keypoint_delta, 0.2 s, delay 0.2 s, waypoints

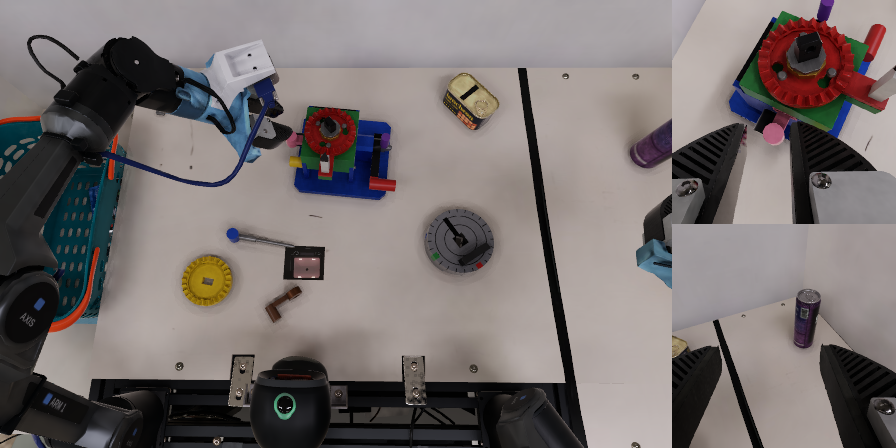R 393 396 122, 40 38 84, 90 -1 -43, 68. L -96 546 332, 56 79 24, 36 3 -93, 28. Camera 685, -1 96 29, 100 1 0

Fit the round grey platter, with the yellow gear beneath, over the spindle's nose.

R499499500496501501504501497 L543446454495503520484493530
